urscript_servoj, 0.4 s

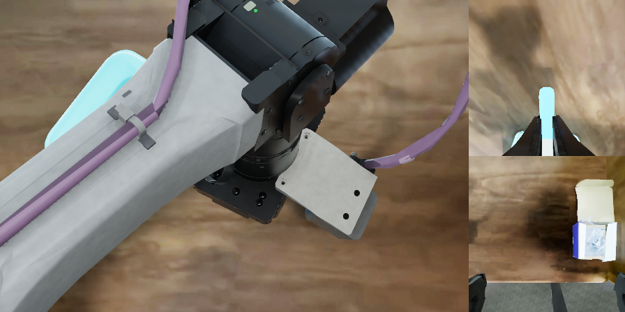R joints 15 75 92 -80 8 13, 275 -260 309, 47 -2 -89, -1 -100 2, 90. L joints -42 128 113 -78 -2 73, 320 28 103, 0 6 -100, -90 43 2, 7. Camera 148 -2 700, 30 8 -95, 2 -100 -8
servoj([0.2594, 1.3099, 1.6040, -1.3964, 0.1372, 0.2288]) # right
rq_move(0) # right
servoj([-0.7416, 2.2332, 1.9808, -1.3549, -0.0425, 1.2764]) # left
rq_move(235) # left

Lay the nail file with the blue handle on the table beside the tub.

servoj([-0.8382, 2.2725, 1.9748, -1.3372, -0.0554, 1.5764]) # left
rq_move(250) # left
